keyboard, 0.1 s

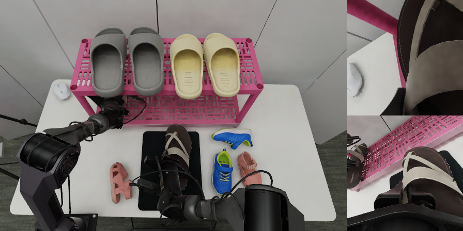R -15 748 235, -9 56 82, 87 45 -21, 6. L -258 745 464, -37 63 68, 77 62 -16, 4. Camera 866, 1 89 46, 100 -1 0

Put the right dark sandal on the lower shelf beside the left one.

R> a4 r2 w3 x6 L> f1 x4
